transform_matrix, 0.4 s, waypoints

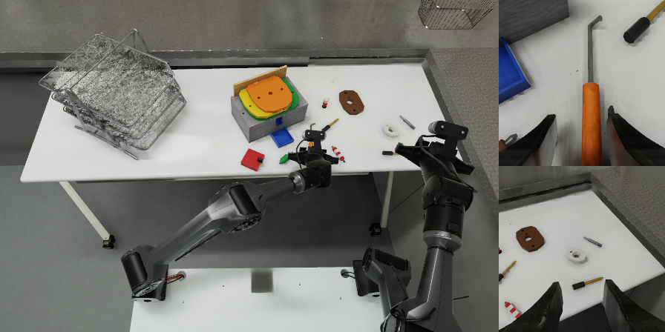R 247 -396 287, 81 -35 -48, -39 -92 1, 32. L 393 -179 24, 73 -8 -67, -12 -99 -2, 41. Camera -141 47 895, 49 -2 -87, -3 -100 1
right matrix: 0.443 -0.386 0.809 0.247 -0.172 -0.922 -0.346 -0.396 0.880 0.014 -0.475 0.287; gripper: 0.032
left matrix: 0.668 -0.124 0.734 0.393 -0.095 -0.992 -0.081 -0.179 0.738 -0.015 -0.674 0.024; gripper: 0.041

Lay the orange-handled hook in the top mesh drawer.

right matrix: 0.443 -0.385 0.809 0.247 -0.172 -0.923 -0.344 -0.395 0.880 0.013 -0.476 0.287
left matrix: 0.665 -0.134 0.735 0.399 -0.092 -0.991 -0.097 -0.181 0.742 -0.004 -0.671 0.015; gripper: 0.040
